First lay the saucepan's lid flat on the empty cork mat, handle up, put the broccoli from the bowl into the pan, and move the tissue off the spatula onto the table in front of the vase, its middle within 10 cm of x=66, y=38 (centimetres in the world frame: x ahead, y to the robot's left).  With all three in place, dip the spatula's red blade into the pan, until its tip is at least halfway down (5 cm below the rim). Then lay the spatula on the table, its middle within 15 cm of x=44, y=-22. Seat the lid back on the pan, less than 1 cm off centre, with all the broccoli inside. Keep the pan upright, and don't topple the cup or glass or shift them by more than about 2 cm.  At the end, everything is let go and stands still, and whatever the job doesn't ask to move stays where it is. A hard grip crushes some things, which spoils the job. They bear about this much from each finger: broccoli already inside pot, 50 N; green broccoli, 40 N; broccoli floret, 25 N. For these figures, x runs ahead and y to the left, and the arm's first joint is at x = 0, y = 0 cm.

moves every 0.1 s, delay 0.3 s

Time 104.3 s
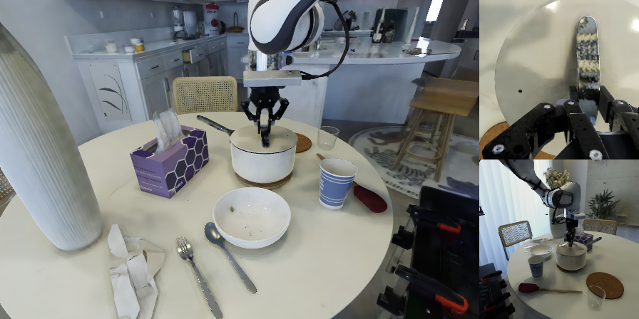C529 R516570417501600500400501501022e594451344

R498505502500500500524
R498506501499500500516
R498506501499500500506
R498505501
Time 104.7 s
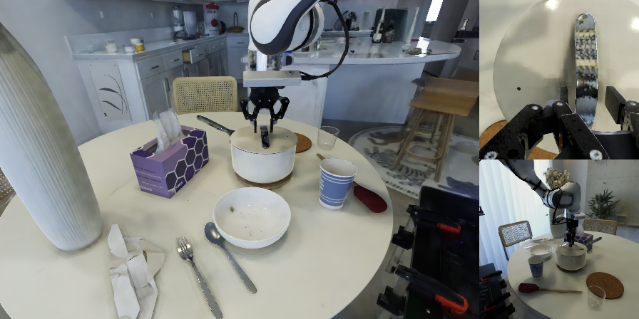C529 R516570418500600500400500501045e593451344

R498504501
R498502501
R498501500
hold
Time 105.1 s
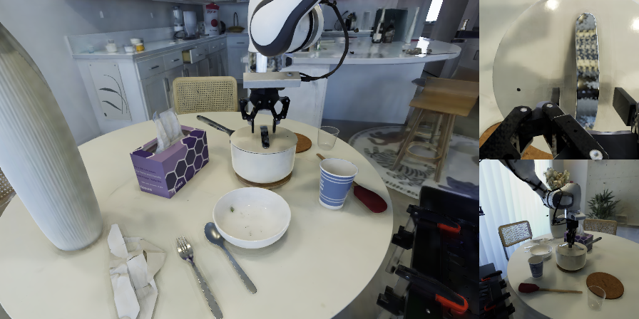C529 R516571418500600500400500501056e593451344

hold
hold
R500490499500500500506
R500480499500500500506
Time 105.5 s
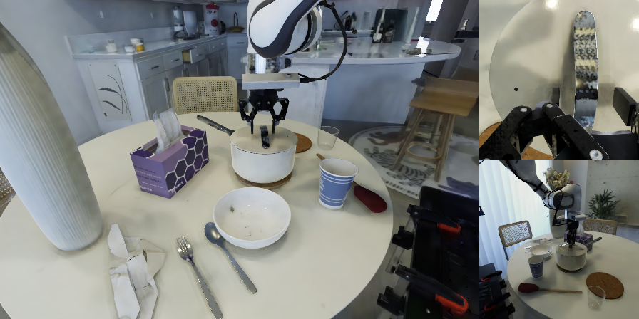C529 R515572418500600500400500501055e593452345

R501464499500500500514
R503451497499500499509
R506440494499500498517
R508435493498500498509
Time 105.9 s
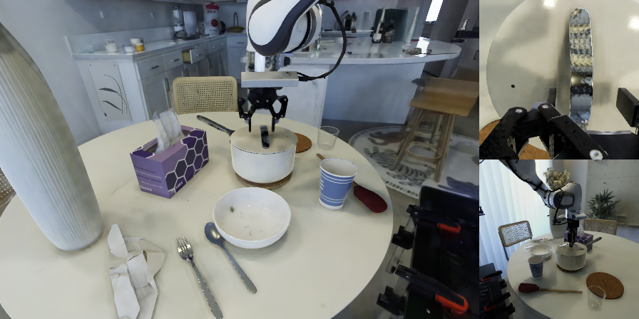C529 R514570419499600501400499501063e593452345

R510440493499500498514
R510448493499500498506
R511467493499500497505
R511482494499500497500
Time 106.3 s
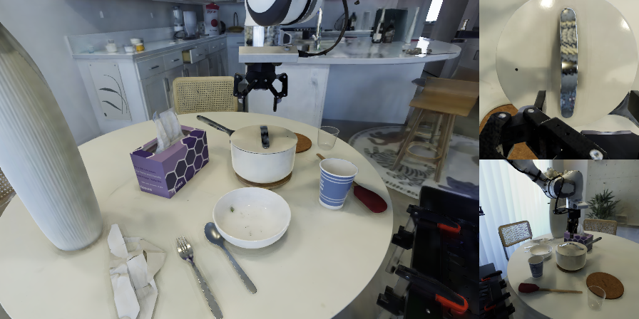C529 R512555419498600501400498501081e596448342

R510493495499500497500
R510498495499500497500
R510498495499500497500
R510498495499500497500
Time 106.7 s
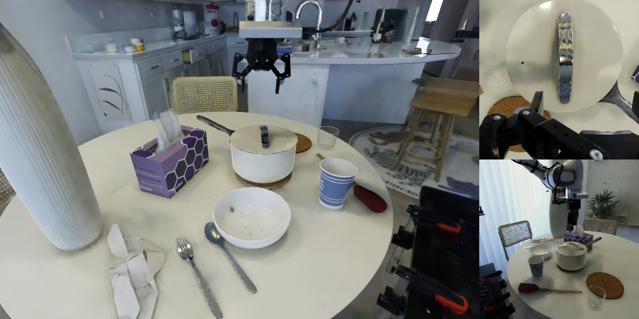C529 R513545419497600501400497501087e599446340

R509498497
R507497498
R505497499
R503497499
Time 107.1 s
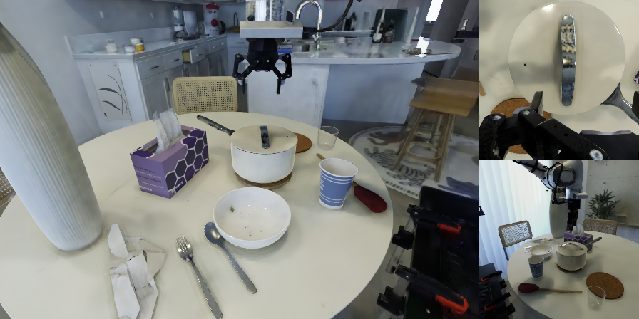C529 R514545418499600500400499501087e599446340

R502498499
hold
R501501498
R501502499
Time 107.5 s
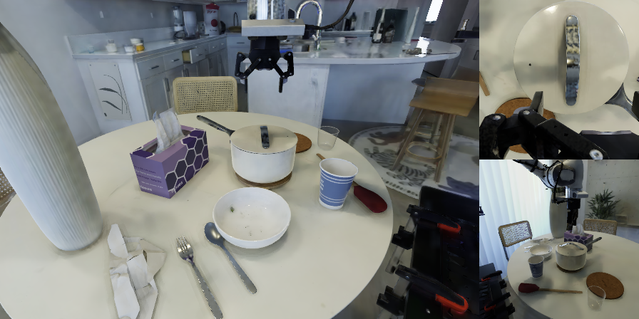C529 R515544418500600499400500501087e600445339

hold
hold
hold
hold
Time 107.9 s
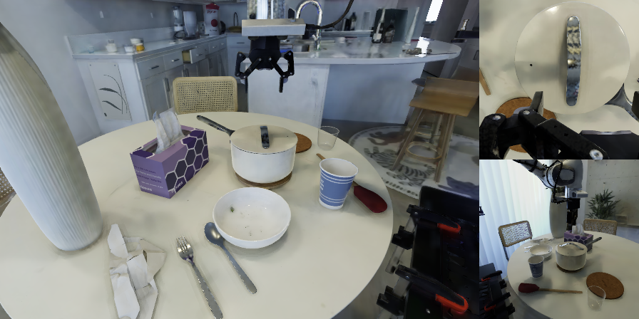C529 R515544418500600500400500501087e600445339

hold
hold
hold
hold
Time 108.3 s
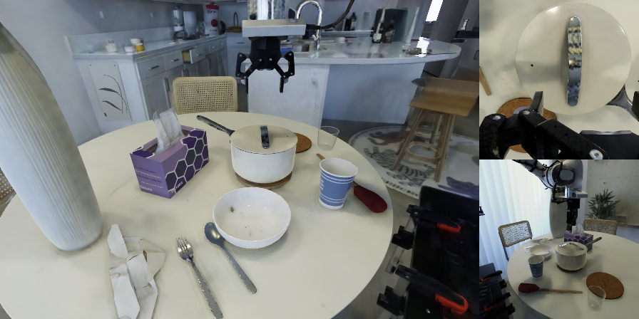C529 R515544418500600500400500501087e600445339

hold
hold
hold
hold
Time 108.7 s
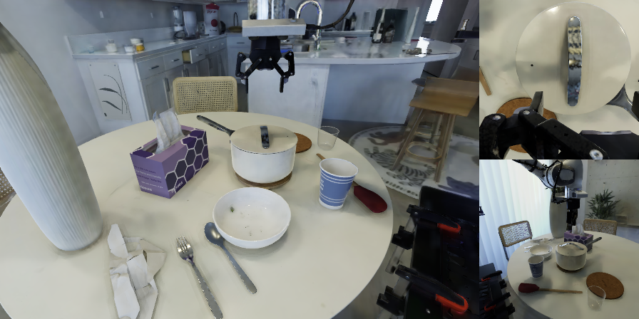C529 R515544418500600500400500501087e600445339

hold
hold
hold
hold
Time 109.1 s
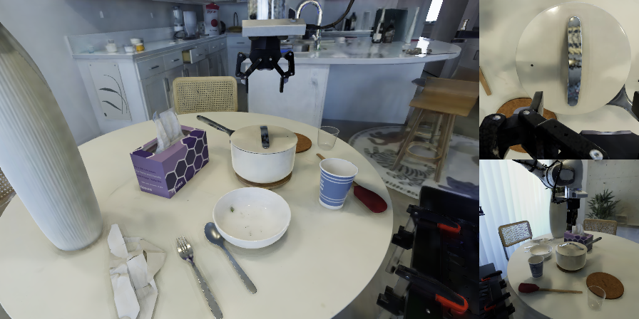C529 R515544418500600500400500501087e600445339

done
